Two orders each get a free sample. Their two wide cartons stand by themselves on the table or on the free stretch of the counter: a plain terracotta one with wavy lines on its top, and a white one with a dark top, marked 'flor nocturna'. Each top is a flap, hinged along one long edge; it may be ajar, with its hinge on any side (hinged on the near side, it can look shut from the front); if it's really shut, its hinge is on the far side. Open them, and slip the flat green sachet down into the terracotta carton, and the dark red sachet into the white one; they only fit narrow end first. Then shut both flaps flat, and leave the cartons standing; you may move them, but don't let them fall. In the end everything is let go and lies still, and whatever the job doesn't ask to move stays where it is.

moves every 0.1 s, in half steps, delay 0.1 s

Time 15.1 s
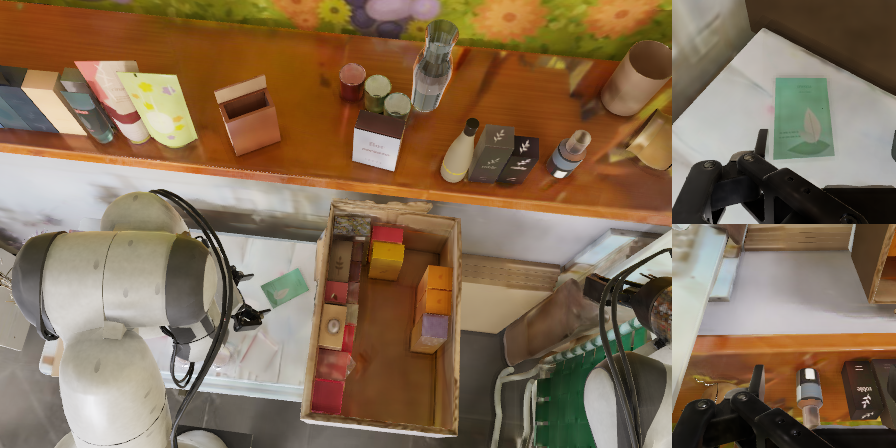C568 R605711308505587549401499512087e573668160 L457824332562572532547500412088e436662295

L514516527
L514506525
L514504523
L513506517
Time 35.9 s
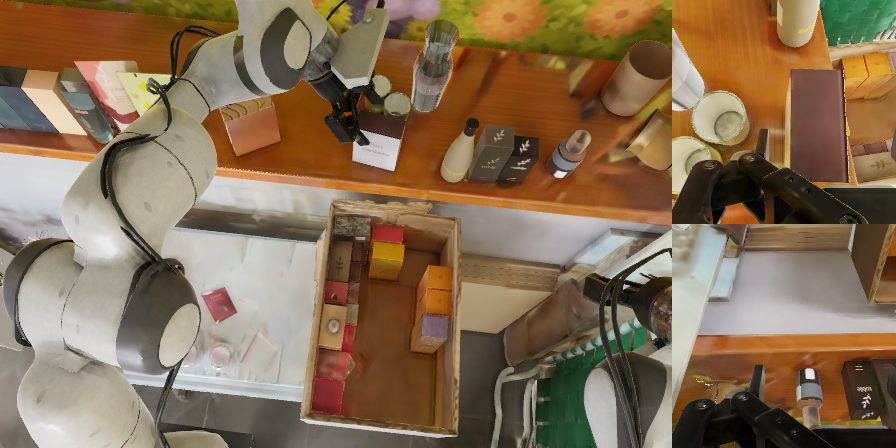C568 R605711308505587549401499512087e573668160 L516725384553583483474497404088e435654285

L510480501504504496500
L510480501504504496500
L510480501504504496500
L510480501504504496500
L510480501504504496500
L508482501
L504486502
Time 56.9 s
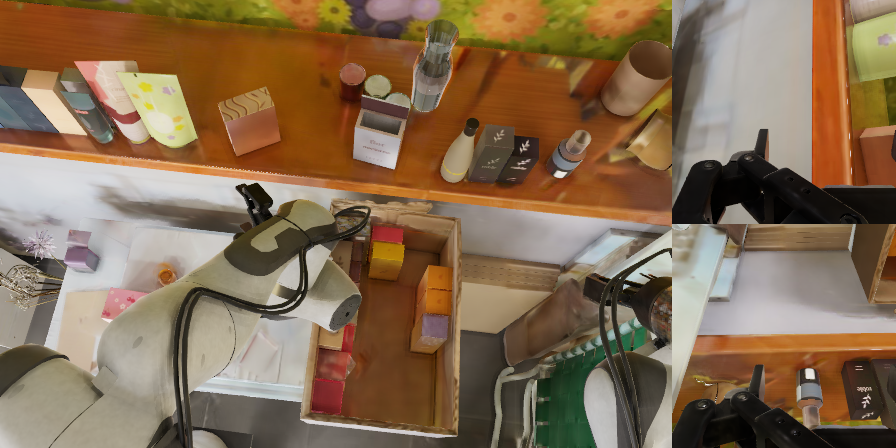C568 R605711308505587549401499512087e573668160 L447763358445543572519423561088e440641252

L418668420418568558500
L423674407416568552500
L426678397411568548500
L431684383411572540500
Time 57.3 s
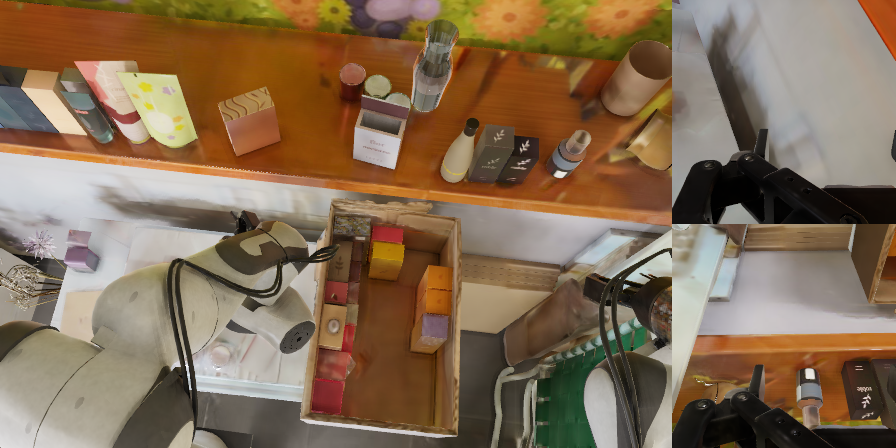C568 R605711308505587549401499512087e573668160 L436784350455555570559460570088e437644263

L437690372408574535500
L450692367417564522500
L464692364425552513500
L489672378444534506500
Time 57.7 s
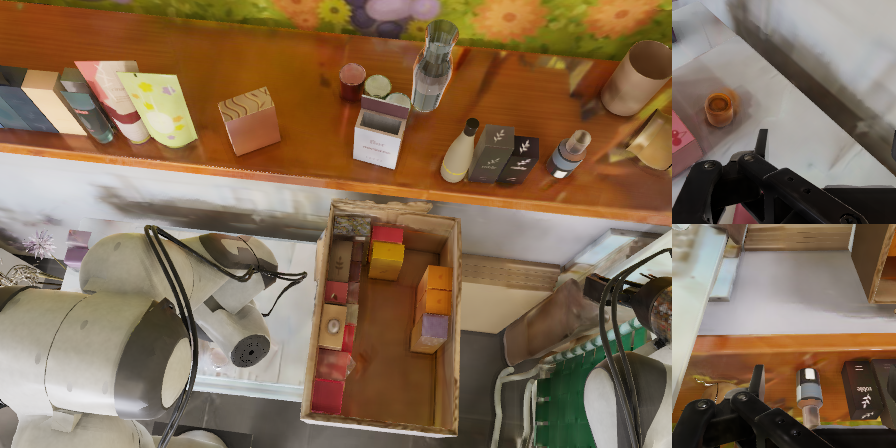C568 R605711308505587549401499512087e573668160 L428805339464570562581491558088e434649276

L513654395460522501500
L518610420474512496500
L518570439484506495500
L517538451490504495500
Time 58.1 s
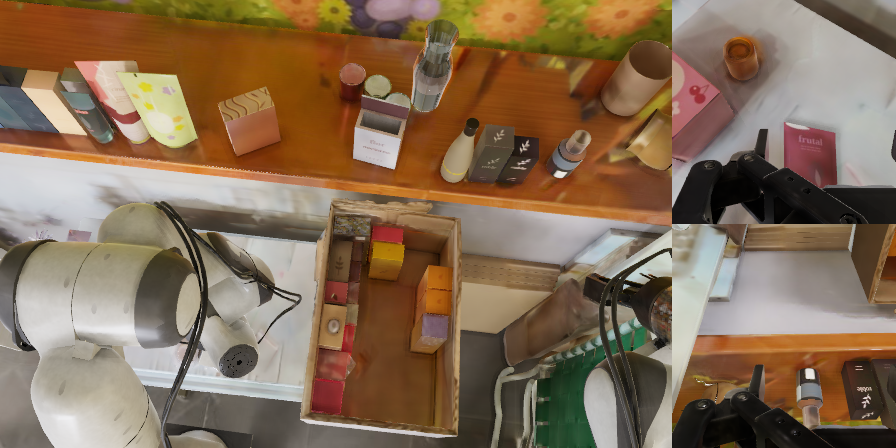C568 R605711308505587549401499512087e573668160 L428823331467577554586501551088e433657290

L515516459492502495500
L515506459493502492500
L515504457493502492500
L513504455493502492500
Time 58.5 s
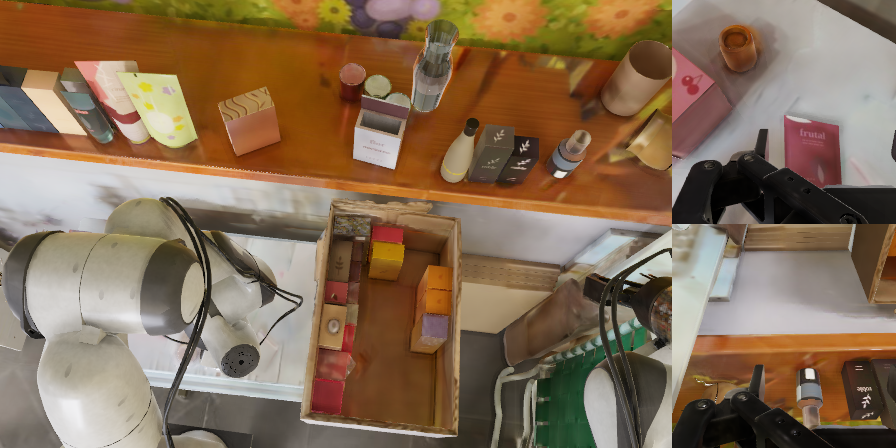C568 R605711308505587549401499512087e573668160 L428824332467577554586501551088e433659292

L513504453493500492500
L513504453492500495500
L513530451492500495491
L512556449492500495491
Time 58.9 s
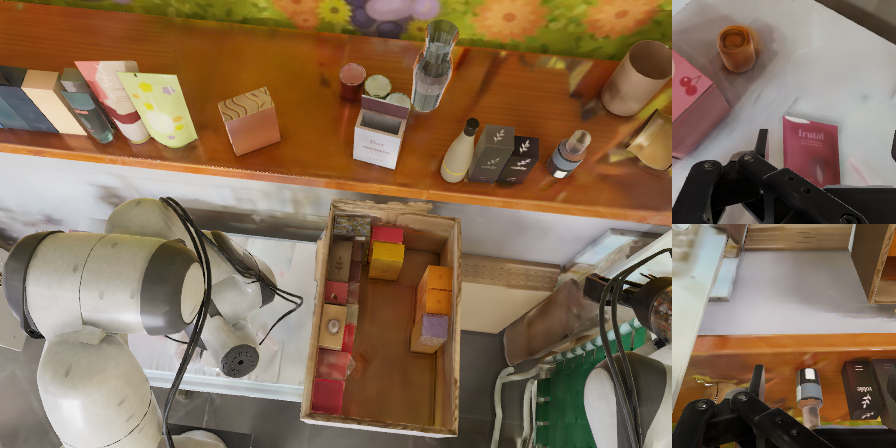C568 R605711308505587549401499512087e573668160 L428824332467577554586501551083e433661294

L512576447492502495489
L516590445491502493500
L518590445491500493500
L518584447491500493500
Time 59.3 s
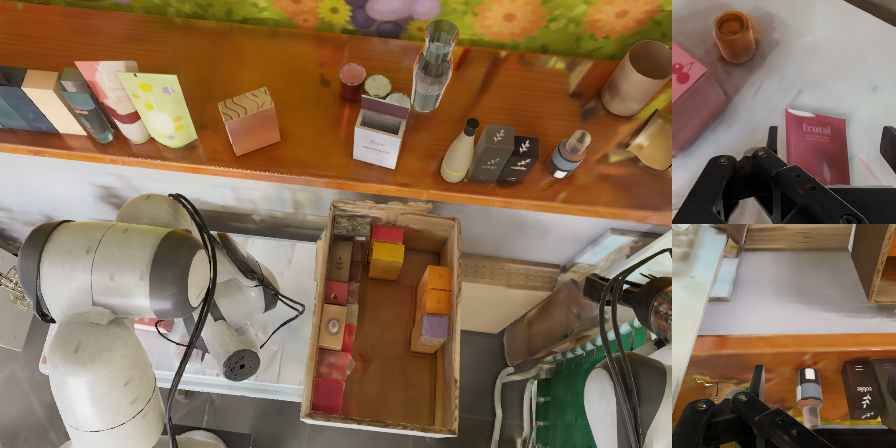C568 R605711308505587549401499512087e573668160 L428833331467577555587501550076e434667300

L519560451491500493500
L519538455491500491500
L517520457491500491500
L515506459493500492500
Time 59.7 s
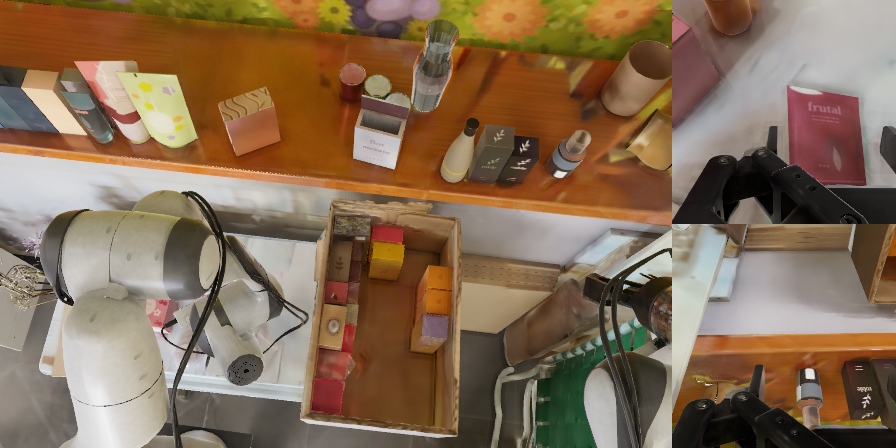C568 R605711308505587549401499512087e573668160 L428840330467578554587502550076e434674306

L515502457493500492500
L513500455493500492500
L513502455493500492500
L513502455493500492500
L518502441491498491500
L521504428487498487500
L524508420487498487500
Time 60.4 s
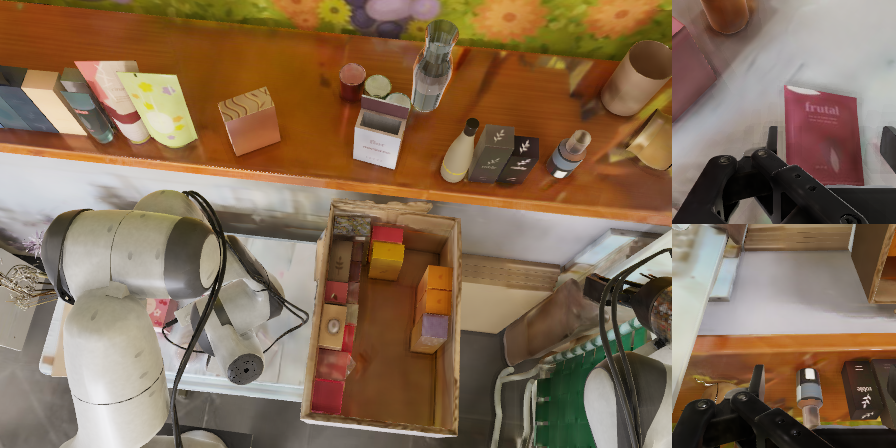C568 R605711308505587549401499512087e573668160 L429840330468578554586501550076e434675306

L526510414487500487500
L524508420487500487500
L521504428487500489500
L516500439489498491500
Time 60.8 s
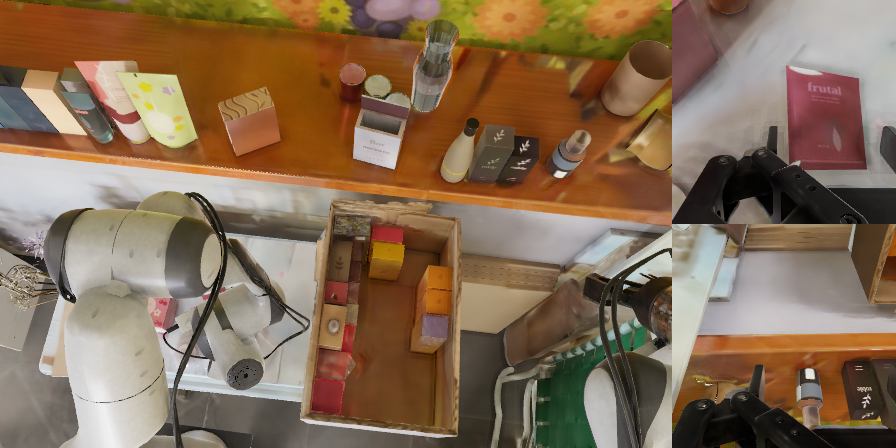C568 R605711308505587549401499512087e573668160 L430842327469579553587500550076e434675306

L516498443489498491500
L514498443489498491500
L514498443489500491500
L514498443489500491500
L514498443489500491500
L514498443489498491500
L514498443489498491500
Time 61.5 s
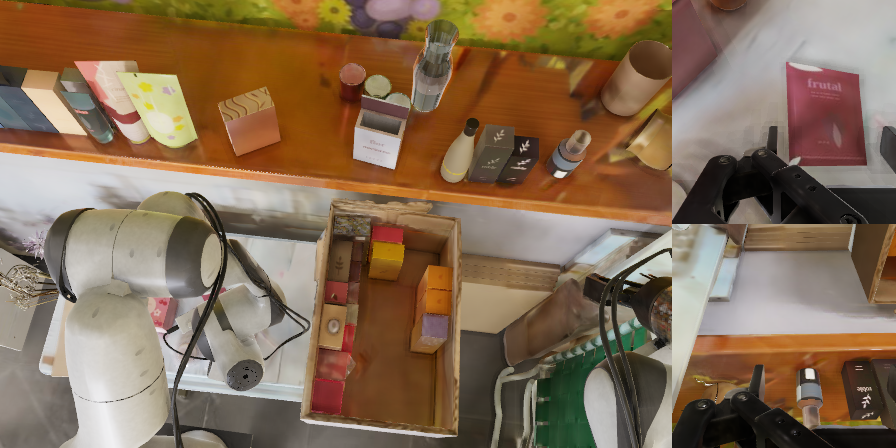C568 R605711308505587549401499512087e573668160 L430842326470580553587500550076e434675307

L512496449491498493500
L511496459491498493500
L509496463494500494500
L510494465494500494500
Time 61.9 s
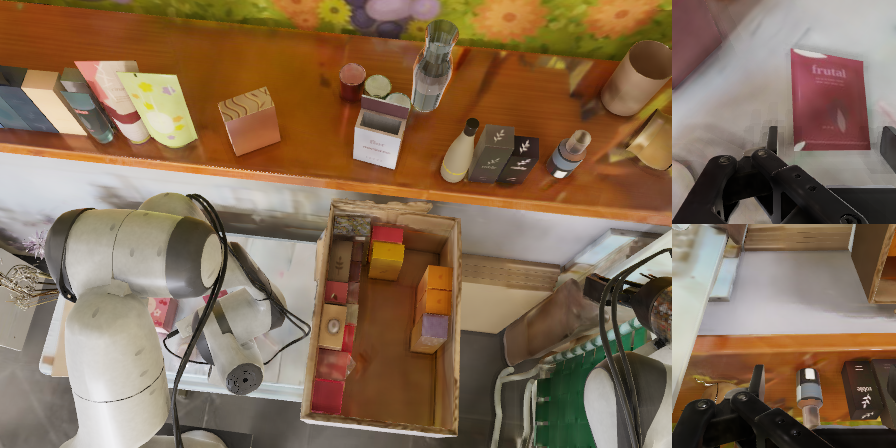C568 R605711308505587549401499512087e573668160 L431842324471580552587500550076e434675307

L510494465494500494500
L509496459494500494500
L511496453494500494500
L511496455494500494500
L509496459494498494500
L509494463496498494460
L508494465496498494460
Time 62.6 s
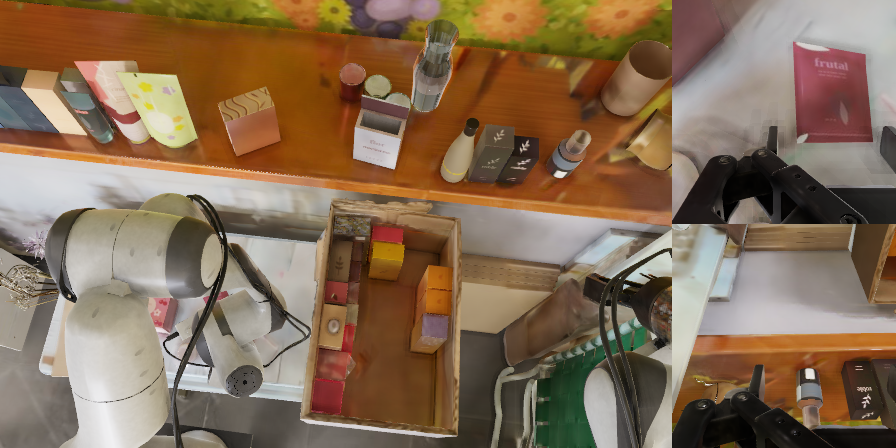C568 R605711308505587549401499512087e573668160 L431842322471581551586499550073e434675306

L508494465496500494460
L510496469496500494460
L509474481496500494460
L507452491494500494460
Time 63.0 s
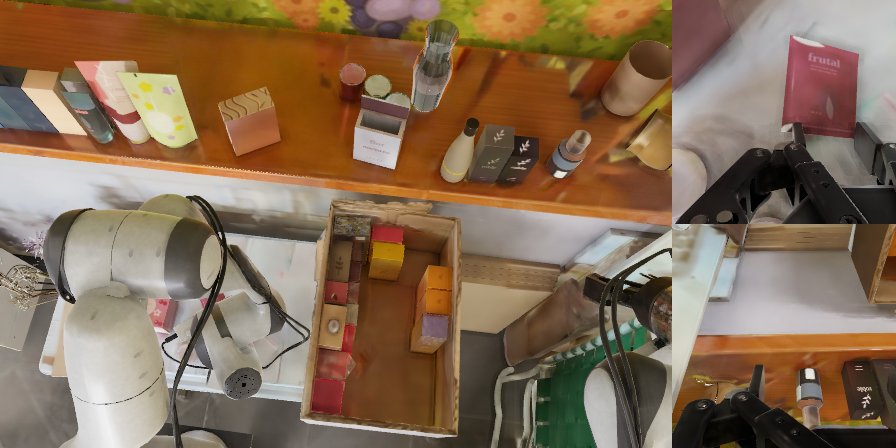C568 R605711308505587549401499512087e573668160 L431841322471580552586499550026e434672304

L501414514498494494469
L492380535502490494479
L496338550515474491490
L500310556525460488500
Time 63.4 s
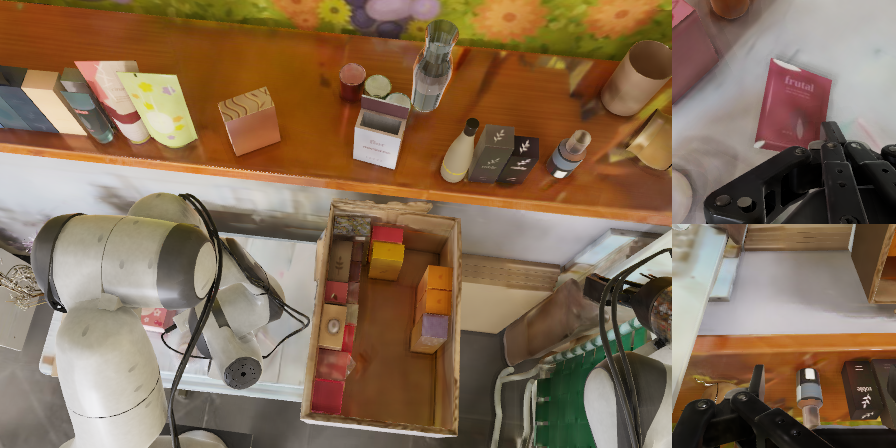C568 R605711308505587549401499512087e573668160 L431831330470579553584495554000e434665297

L512294553535450479500
L526290548540446473500
L533290538546444467500
L538292527547442461500
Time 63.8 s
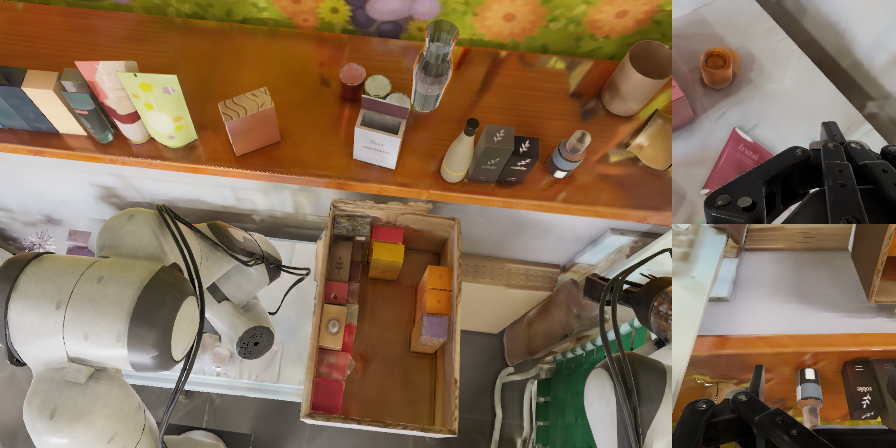C568 R605711308505587549401499512087e573668160 L434803345463571560565474571000e435650276

L545296517547444453500
L551298508548446448500
L556302498548450442500
L559304490548452438500
